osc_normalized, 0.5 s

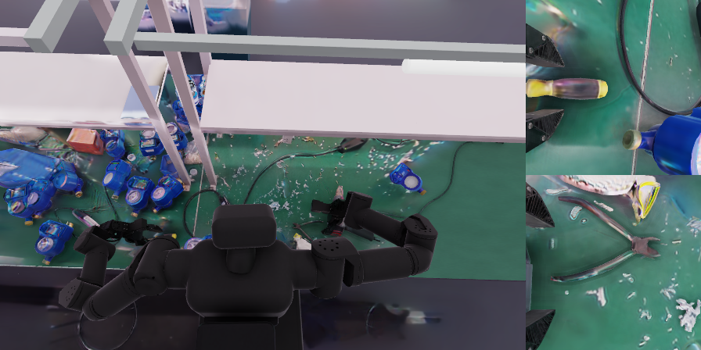R 311 -349 36, 3 18 -98, 99 -15 0, 91. L 221 415 22, 9 -57 -81, -99 -14 -1, 52. Camera -130 -44 1355, 46 -1 -89, 2 -100 2

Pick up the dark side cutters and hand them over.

[-0.137, 0.257, 0.019, 0.450, -0.080, -0.103, -0.71, 0.027, 0.019, 0.307, 0.001, 0.000, 0.005, -0.04]
